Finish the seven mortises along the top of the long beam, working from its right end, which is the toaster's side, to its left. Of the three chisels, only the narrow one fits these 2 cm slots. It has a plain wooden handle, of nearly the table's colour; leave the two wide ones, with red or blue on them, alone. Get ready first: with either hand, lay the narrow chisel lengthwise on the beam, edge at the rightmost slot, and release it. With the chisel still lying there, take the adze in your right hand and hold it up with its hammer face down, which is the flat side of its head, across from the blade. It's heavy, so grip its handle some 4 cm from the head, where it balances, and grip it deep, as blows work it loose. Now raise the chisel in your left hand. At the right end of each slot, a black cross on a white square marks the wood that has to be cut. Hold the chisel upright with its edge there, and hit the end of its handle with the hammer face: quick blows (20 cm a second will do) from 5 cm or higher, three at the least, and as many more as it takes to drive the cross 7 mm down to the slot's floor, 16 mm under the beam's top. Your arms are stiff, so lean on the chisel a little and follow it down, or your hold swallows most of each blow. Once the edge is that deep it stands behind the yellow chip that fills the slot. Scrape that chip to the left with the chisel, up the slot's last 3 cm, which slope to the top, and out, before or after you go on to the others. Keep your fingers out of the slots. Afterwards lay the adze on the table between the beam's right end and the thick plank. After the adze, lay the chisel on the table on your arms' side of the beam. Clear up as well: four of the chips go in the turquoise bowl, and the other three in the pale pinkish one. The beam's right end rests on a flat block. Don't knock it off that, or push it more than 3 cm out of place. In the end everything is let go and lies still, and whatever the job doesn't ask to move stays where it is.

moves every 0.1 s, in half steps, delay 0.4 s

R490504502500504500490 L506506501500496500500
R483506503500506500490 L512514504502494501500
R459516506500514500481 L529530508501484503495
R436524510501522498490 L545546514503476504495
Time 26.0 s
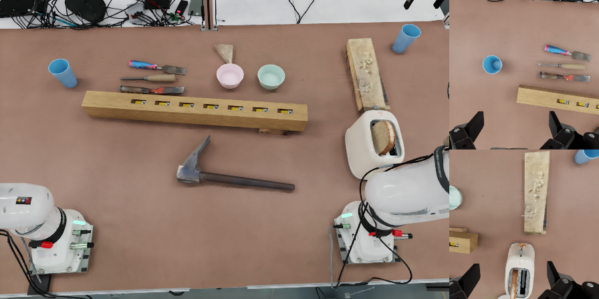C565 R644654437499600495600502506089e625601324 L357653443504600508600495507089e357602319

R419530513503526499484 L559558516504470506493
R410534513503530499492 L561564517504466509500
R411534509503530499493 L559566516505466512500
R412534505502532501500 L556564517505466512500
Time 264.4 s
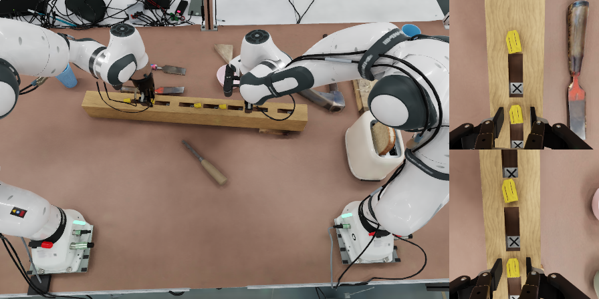C565 R522745410500600500508501600036e591613338 L425747418500600500509500600040e374611336

R500500500500500500464 L497498496500500500460
R500500500500500500465 L497498496500500500462
R501502494498500499482 L496500494497500501477
R499502493498500499484 L498500495497500501484
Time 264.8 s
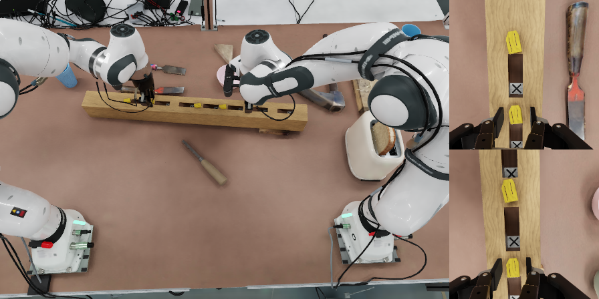C565 R522745410500600500508500600036e591613338 L425747418500600500508500600039e374611335

R499500493498500499484 L499500497497500501484
R499500493498500499484 L499500497497500501484
R499500493
R499500493
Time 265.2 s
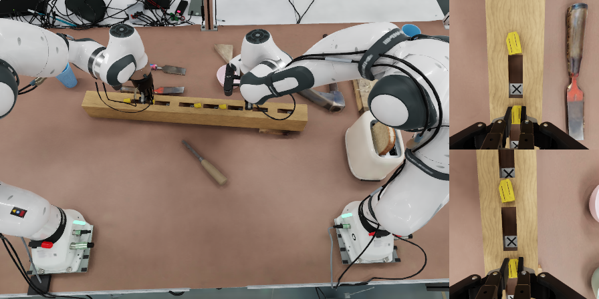C565 R522744410500600500508500600017e592613339 L425747418500600501508499600016e374610335

R499500493
R499500493
R499500493
R501500494
R500500496
R500500496
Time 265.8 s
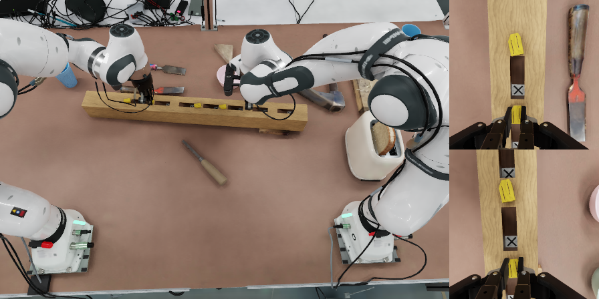C565 R522744410500600500508500600017e592613338 L425747417500600500508500600016e374610335

R500500496 L504500502
R500500496 L504500502
R500500496 L504500502
R500500496 L504500502
R500500496 L504500502
R500500496 L504500502
R500500496 L504500502
R500500496 L504500502
R500500496 L504500502
R500500496 L503500504
R500500496 L503500504
R500500496 L502500505
R500500496 L502500505
R500500496
R500500496
R500500496
R500500496
R500500496
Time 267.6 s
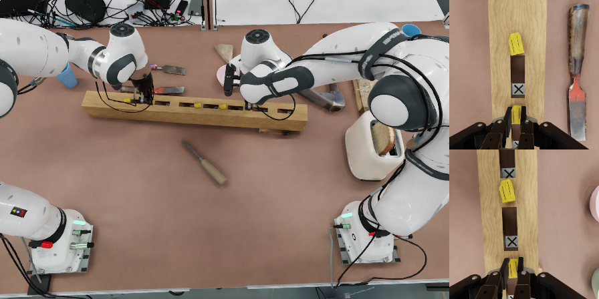C565 R522744410500600500508500600017e591613338 L425746417500600500508500600016e374610335

R500500496
R500500496
R500500496
R501488498 L504486502
R502474501 L507474504
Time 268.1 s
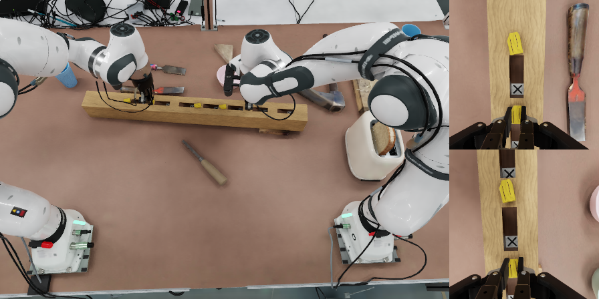C565 R522744410500600500508500600016e592613338 L425746418500600500508500600016e374611335

R506458510 L521458511503500499490
R508440524 L535444515504498496490
R512440542 L555450524509496491490
R519448556 L569458528511492488490
R523460565 L576470532512490486490
R523470570 L584480538514490482490
R522474572 L588488542514490480490
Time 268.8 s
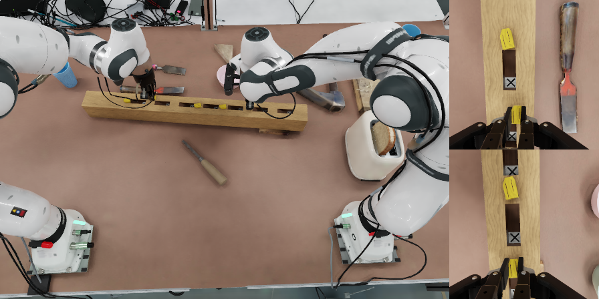C565 R524742410501600499508501600016e592612338 L428742421501600501508498600016e375611335

R519478573 L589496545514490480490
R517482573 L590498548514490480490
R514486574 L592496549514490480490
R514488574 L591494551514490480490
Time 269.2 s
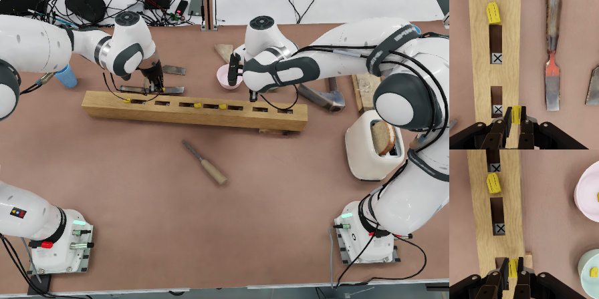C565 R527737416502600500510500599016e594611338 L438737426507599508504492600016e376611336

R514490574 L591492551516490481490
R515496577 L591496551513490484490
R515502577 L591502551512490486490
R515510577 L589506554513492488490
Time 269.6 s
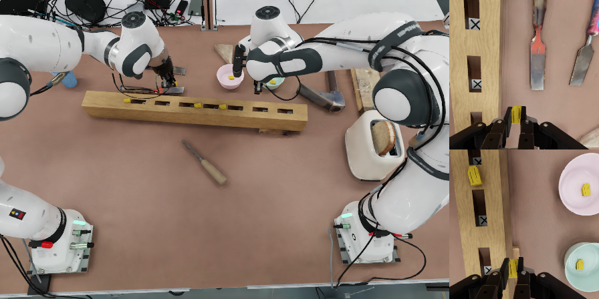C565 R531735424502600500510500599016e595612340 L450736433516597516499484599016e379614339

R515514577 L587508558513492488490
R513516576500496504490 L586510561514494489490
R513516576500496504490 L586508561513494491490
R515514577500496504490 L585508563515494492490
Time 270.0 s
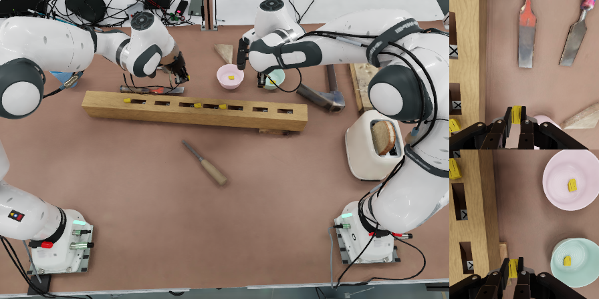C565 R535735431502600500510500599016e595614344 L463735439523595522493479598016e383619343

R515514577499496506490 L585506563515494492490
R517512578499496506490 L586506564515494492490
R517514578499496506490 L586506564515494492490
R515514577499498506490 L588504565518494491490
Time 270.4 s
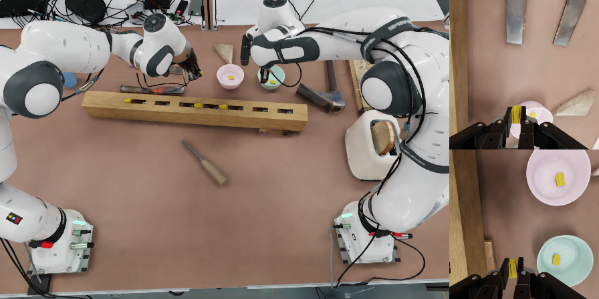C565 R538738439502600500510500599016e594618349 L475737446528592527488476596016e389625348

R516514575499498506490 L588504565518494491490
R512514573499496506490 L586506561517496493490
R510512568499496506490 L577506557516496495490
R506510559499496506490 L564504550513498496490
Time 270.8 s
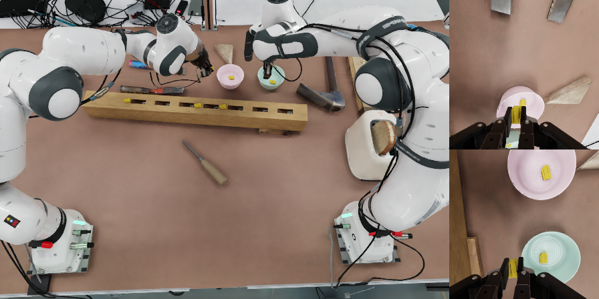C565 R542741447502600500510500599016e594622353 L486738453531590531484473595016e395634351

R503508551499496506490 L553508542513498497490
R501508543499496506490 L541510534510498498490e534556504
R501506538499496506490 L532512530509498500490
R500504536499496506490 L529510522506498501490
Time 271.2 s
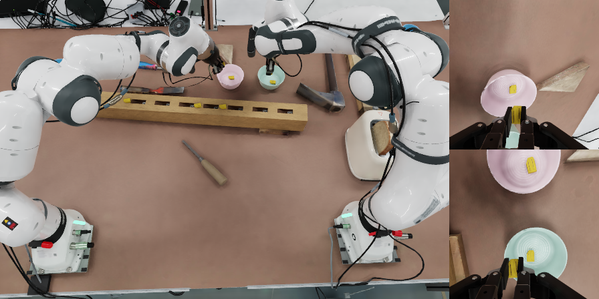C565 R546744454503600500510500599016e594626358 L497739460535587536480469593016e401643354

R501502534501498507490 L528506516
R499502533501498507490 L527504514
R500502531501496507490 L525504513
R499502533501496507490 L523504512
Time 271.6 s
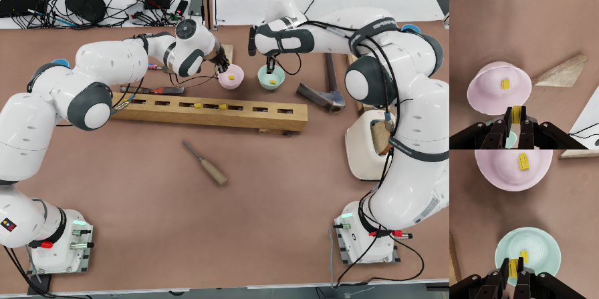C565 R547746457503600500510500600016e593629360 L502742464536585539479467592016e404651356

R499502533501496507490 L521504511
R498500530501498507490 L519502507
R499498529500498509490 L515498505
R497496528500496509490 L512494504
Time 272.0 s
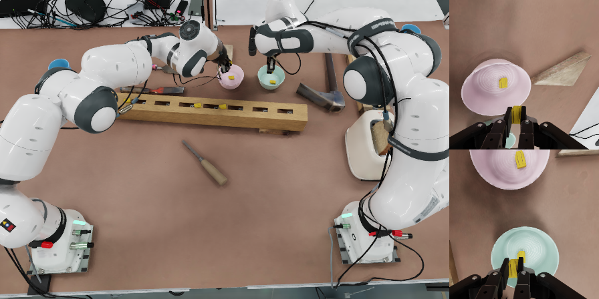C565 R547748459503600500510500599016e593630361 L504744466535585539479466592016e406655356

R496494525500496509490 L511492501
R495494524500496509490 L511492501
R496496521499498506490 L509494500
R497498514 L507496499
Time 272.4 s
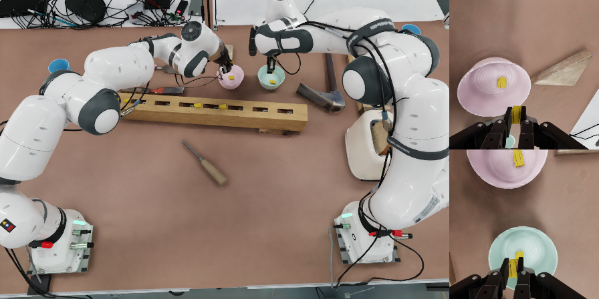C565 R547748459503600500510500599016e593631362 L505745467536585539479466592016e407658357

R496500507
R496500500
R497500496 L496502503
R498498495
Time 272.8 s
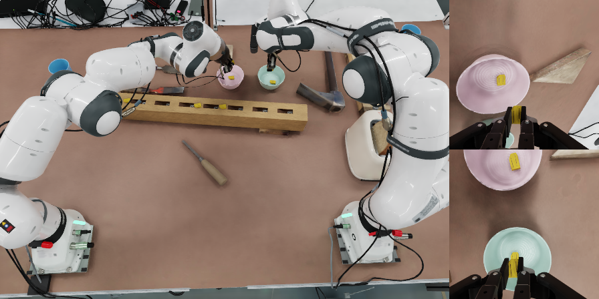C565 R547748462500600500509500600016e593632363 L507744467535584540479465591016e408658356

R498498495
R498498495
R497498496
hold
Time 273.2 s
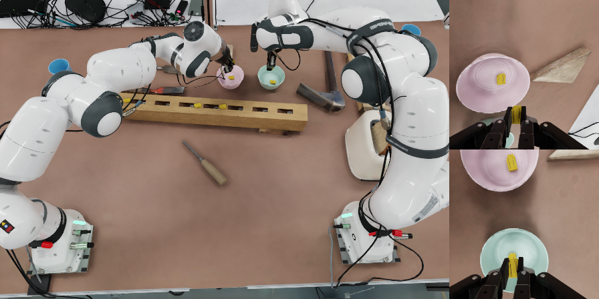C565 R547748463500600500509500600016e593633364 L507744467535584541479465591016e408658356

hold
hold
hold
hold
hold
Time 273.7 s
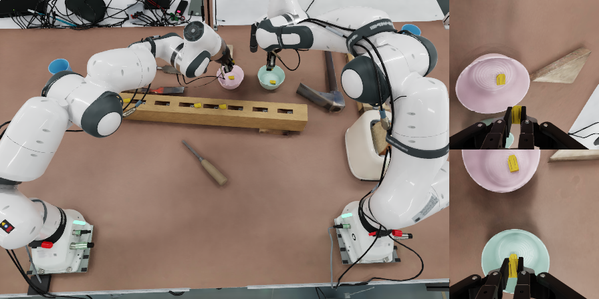C565 R547748463500600499508501600016e593633364 L507744467535584541479465591016e408659356

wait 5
R501508498 L500510496
R501516498 L496518494499502502490
R501536498 L494538490496502503490
R501554498 L489554486496502504490
R500570500 L487564482495502506490
R498578504 L487568482495502506490
R497570505 L488556485496502504490
R496558507 L490544488
R496538507504500502514 L495524493499502502514
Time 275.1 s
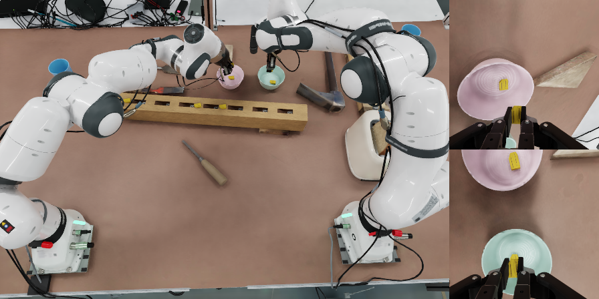C565 R547751462500600498508502600016e593634364 L506749466534586539479466592016e408660356

R495522509 L497510496
R495514509
R495510509505500503495 L498500499502502501495
R495510509505500503489 L498500499502502501490
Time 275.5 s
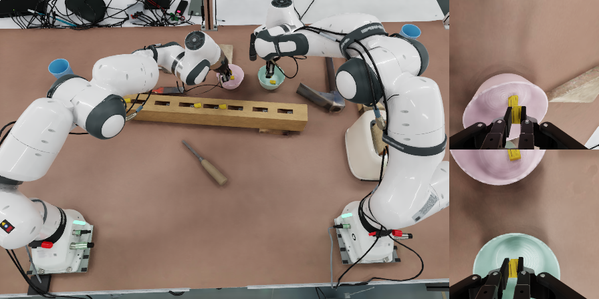C565 R547759461501600498508502600016e592638366 L504757464532587537480469593016e409663357

R496512507504500502490 L498500499502502501490
R498512504
R499512502
R499508502
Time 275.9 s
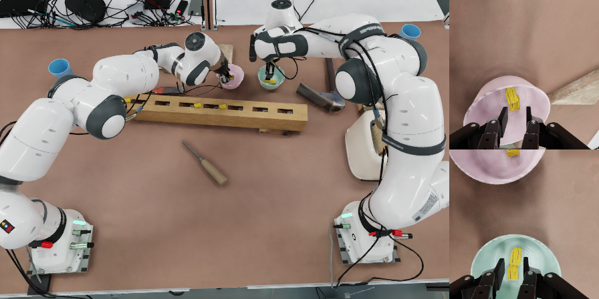C565 R547760462500600498508502600025e592638367 L504758464532588536480469593024e409663357

L496502498
L498502499
hold
hold
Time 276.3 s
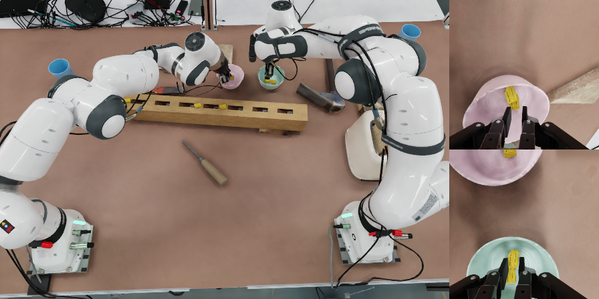C565 R547761462500600499509501600019e592639367 L504758464532587537480468593019e409663357

R502496501501500498508 L498500499500500500509
R502496501501500498508 L498500499500500500509
R502480501501500498508 L503484504501500498508
R504466502 L505466507
R504438502 L511440514504500496500
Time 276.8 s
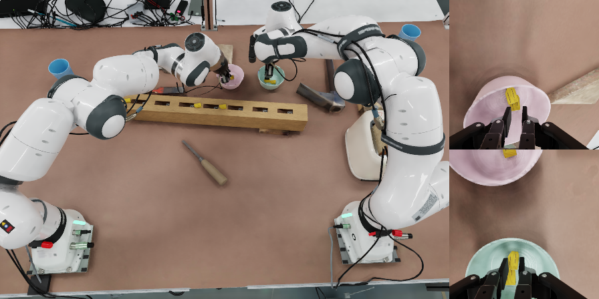C565 R547762462500600499509501600019e592639367 L504758464532587537481468593019e409663357

R505418498 L515418519507500495500
R500412487 L499416511504500496500
R494416477 L482424500
R483434462 L452446480498502504500
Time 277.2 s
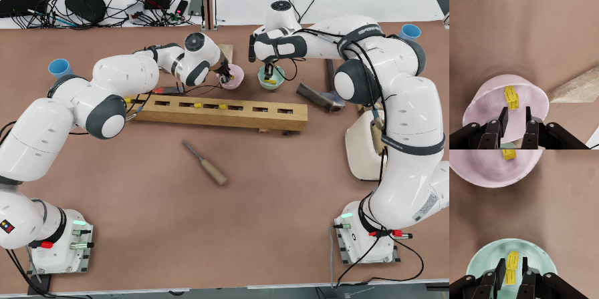C565 R546760463499600500508500600027e592638366 L504757464533587537480468593028e409663357

R475450452 L429462464495504506500
R473462444 L414472452492504507500
R472464441496504498500 L406472446489504508500
R473462442496504498500 L404472442489504508500
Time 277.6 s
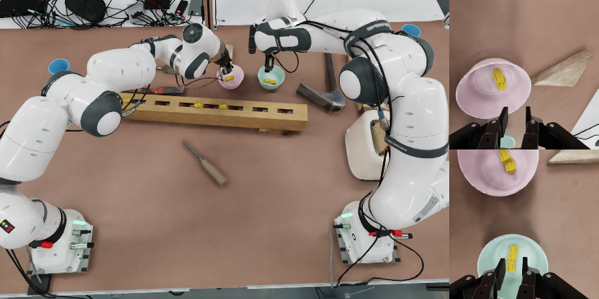C565 R545749463499600501508499600027e592634363 L505745467535585540479465591028e407657356

R474460440496504498500 L405470440491504509500
R476458441496504498500 L405470440491504509500
R474458440496506498500 L405470439491504509500
R474458440496506498500 L406470441490504506500
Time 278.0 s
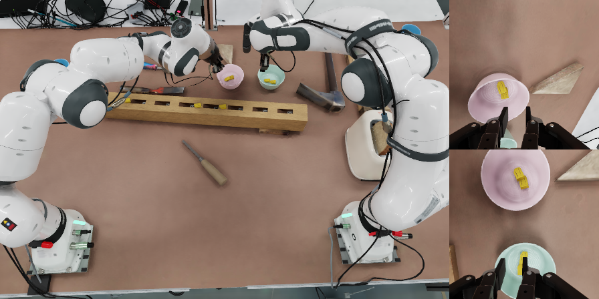C565 R538743458499600501507499600027e591630360 L494741464533587538482466592028e402645355

R473458439496504498500 L405470443490504506500
R473460439496504498500 L407470444490502506500e453426456
R473462439495504497500 L407472444490502506500e456430453
R472470441496504496500 L408476442487502507500
